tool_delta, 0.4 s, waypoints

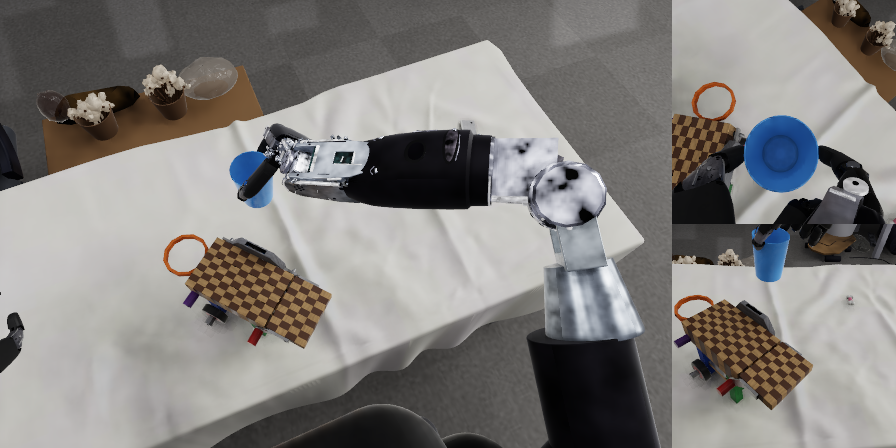R -116 529 357, -54 82 20, 29 -4 96, 61, tips 28 -3 146, 17 80 143, 2 26 75, -14 30 76, -32 34 79. L -484 625 177, -17 60 78, -27 -79 54, 33, tips -16 20 141, -5 76 137, 6 33 70, 22 35 69, 39 39 70. Camera 764, 1 89 45, 100 -1 0

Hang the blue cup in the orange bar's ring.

R557410543512502480455t500500500 L508495501500501499507t500500500r500500500
